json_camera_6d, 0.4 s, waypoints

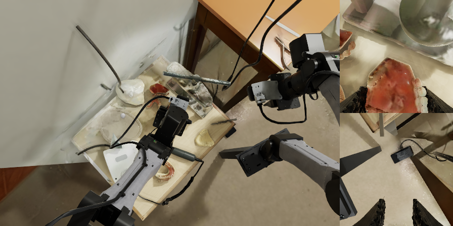R 301 -41 678, -17 23 96, -16 -97 20, 29. L 16 -6 775, 18 -47 87, 93 36 0, 54. Camera 775, 0 -20 -98
{"right": {"position": [0.301, -0.041, 0.678], "rotation": [-0.972, 0.123, -0.202, -0.164, -0.965, 0.202], "gripper": 0.029}, "left": {"position": [0.016, -0.006, 0.775], "rotation": [0.306, -0.809, -0.501, 0.935, 0.356, -0.004], "gripper": 0.054}}

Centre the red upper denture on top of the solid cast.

{"right": {"position": [0.301, -0.041, 0.678], "rotation": [-0.971, 0.125, -0.202, -0.165, -0.966, 0.199], "gripper": 0.030}, "left": {"position": [0.036, 0.021, 0.708], "rotation": [0.310, -0.801, -0.512, 0.929, 0.369, -0.015], "gripper": 0.049}}
